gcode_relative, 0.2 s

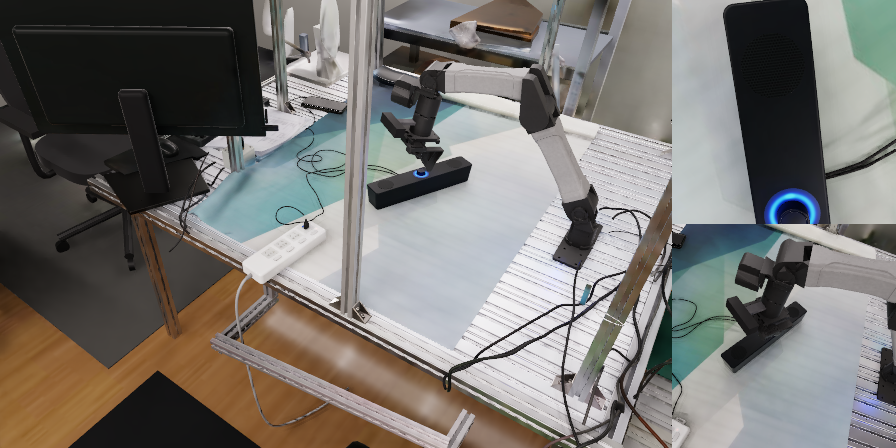R 427 40 105, 11 16 -98, 82 -57 0, 61. Camera -107 1193 914, 45 -63 -64, -81 -58 0

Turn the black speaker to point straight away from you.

G91 G1 X-1.9 Y-9.1 Z0.9 A0.1 B0.2 C1.9 S74.0
